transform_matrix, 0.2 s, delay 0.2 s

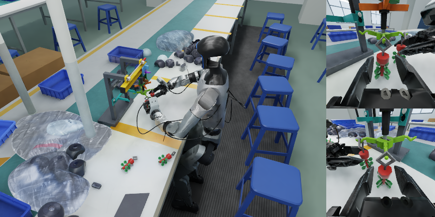R 354 -114 76, 72 64 -27, 67 -75 -1, 43. L 352 -35 75, 66 -75 0, -75 -66 1, 44. Camera -34 966 893, 22 -75 -63, -96 -28 0
right matrix: 0.205 0.666 0.718 0.354 0.172 -0.746 0.643 -0.114 0.964 -0.008 -0.267 0.076; gripper: 0.043
left matrix: 0.007 -0.752 0.660 0.352 0.004 -0.660 -0.752 -0.035 1.000 0.008 -0.001 0.075; gripper: 0.044

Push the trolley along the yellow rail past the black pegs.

right matrix: 0.208 0.663 0.719 0.332 0.168 -0.748 0.642 -0.134 0.964 -0.013 -0.267 0.085; gripper: 0.044
left matrix: 0.008 -0.751 0.660 0.336 0.005 -0.660 -0.751 -0.018 1.000 0.009 -0.002 0.075
